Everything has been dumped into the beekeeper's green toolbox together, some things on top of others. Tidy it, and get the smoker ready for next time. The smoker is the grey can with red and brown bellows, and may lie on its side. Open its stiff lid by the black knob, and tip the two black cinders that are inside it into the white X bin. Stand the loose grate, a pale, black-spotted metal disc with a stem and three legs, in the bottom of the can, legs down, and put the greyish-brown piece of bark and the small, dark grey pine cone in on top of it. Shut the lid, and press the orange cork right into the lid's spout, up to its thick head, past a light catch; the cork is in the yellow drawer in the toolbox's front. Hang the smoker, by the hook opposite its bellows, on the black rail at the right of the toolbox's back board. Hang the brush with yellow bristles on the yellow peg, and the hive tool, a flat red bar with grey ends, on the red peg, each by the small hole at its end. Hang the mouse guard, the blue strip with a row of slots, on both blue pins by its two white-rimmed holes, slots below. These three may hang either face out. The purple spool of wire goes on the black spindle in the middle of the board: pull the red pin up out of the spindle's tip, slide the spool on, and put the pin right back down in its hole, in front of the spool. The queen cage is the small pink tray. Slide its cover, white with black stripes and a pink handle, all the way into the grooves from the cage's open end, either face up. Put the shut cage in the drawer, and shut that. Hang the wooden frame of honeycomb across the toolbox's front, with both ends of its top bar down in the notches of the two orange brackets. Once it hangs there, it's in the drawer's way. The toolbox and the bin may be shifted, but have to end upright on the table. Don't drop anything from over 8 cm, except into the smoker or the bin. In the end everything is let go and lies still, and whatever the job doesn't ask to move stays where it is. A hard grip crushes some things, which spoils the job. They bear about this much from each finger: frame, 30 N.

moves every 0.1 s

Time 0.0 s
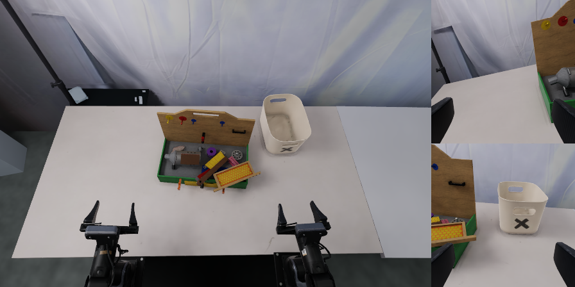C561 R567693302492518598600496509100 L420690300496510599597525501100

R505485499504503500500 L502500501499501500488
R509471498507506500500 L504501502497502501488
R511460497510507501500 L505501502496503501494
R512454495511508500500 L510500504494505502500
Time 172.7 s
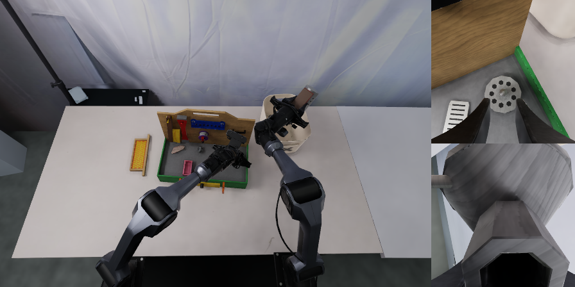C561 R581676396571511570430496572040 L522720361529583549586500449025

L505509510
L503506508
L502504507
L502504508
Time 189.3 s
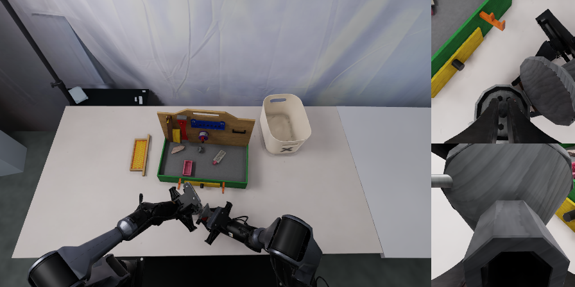C561 R488730300424548543550501587040 L482718305548583530551501414008

L500508500
L500505500
L501502500
hold
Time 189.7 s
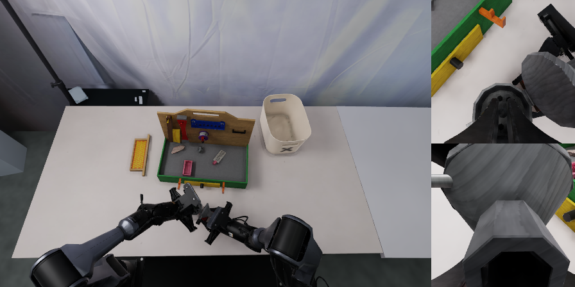C561 R488730300424548543550501587040 L482719305548582530552501414008

hold
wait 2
L500500500500499500514
L500500500500499500508
hold
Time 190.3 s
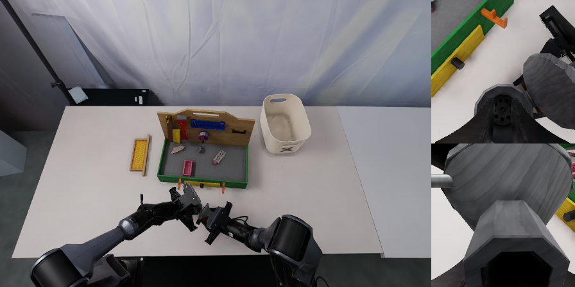C561 R488730300424548543550501587040 L482719306548582531553501415017

hold
hold
hold
hold
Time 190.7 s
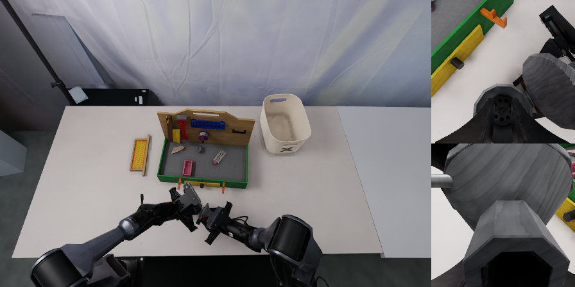C561 R488730300424548543550501587040 L482719305548582530552501415017

hold
L498490499
L496480498
L495472497
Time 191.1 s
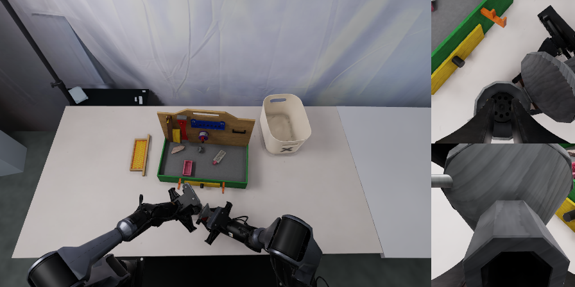C561 R488730300424548543550501587040 L481717305547583530552501415017

L495467497
L494467498
L494467498
L495477499
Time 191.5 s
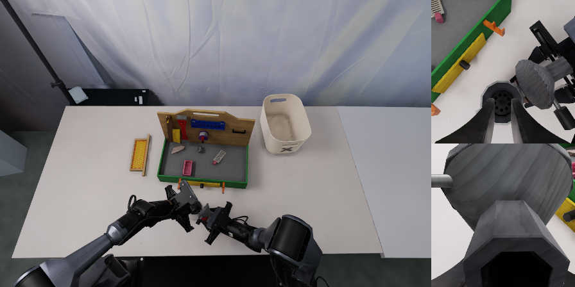C561 R488730300424548543550501587040 L480708303547583530552501414017

L497486500
L499493500
L500494501
L500493501
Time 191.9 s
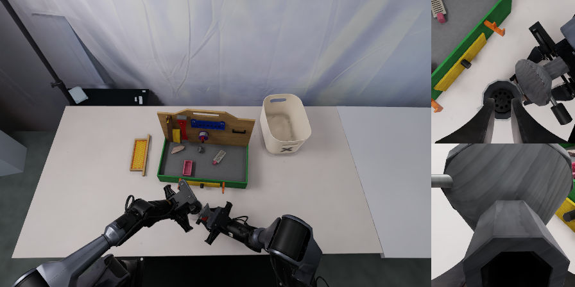C561 R488730300424548543550501587040 L479706303547583530552501415017

L500493501
L500495501
L500497501
hold
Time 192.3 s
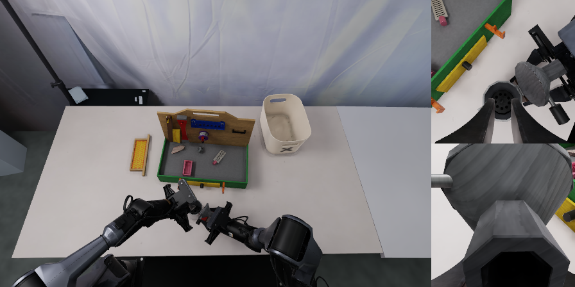C561 R488730300424548543550501587040 L479705303548583530552501415017

hold
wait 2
L499500502499498499524
L499500504498496498524
L498501508495490497513
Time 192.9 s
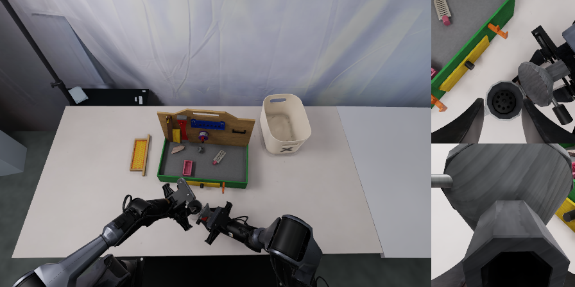C561 R488730300424548543550501587040 L479705304547582531554501416038

L497501510492485495500
L497503513489481494500
L496505514488480494500
L496505514487479494500
